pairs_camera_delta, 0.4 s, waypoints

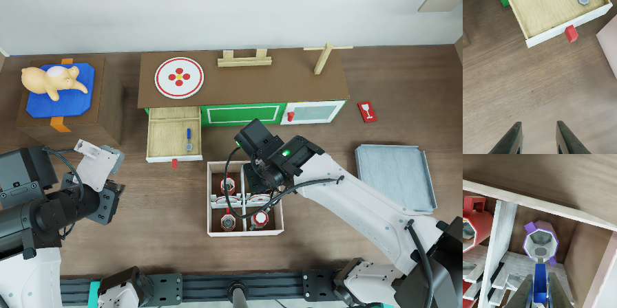R 77 57 692, -7 18 98, 96 -24 11, 7. L -240 68 572, 18 -12 98, 93 34 -13, 22. Camera 791, 0 -35 -94

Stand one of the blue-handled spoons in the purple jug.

R: position x=+0 y=+13 z=+27 rotation rx=-0.6 ry=+0.3 rz=-0.4 grip=-4 | L: position x=+0 y=+0 z=+0 rotation rx=+0.0 ry=+0.0 rz=+0.1 grip=+1
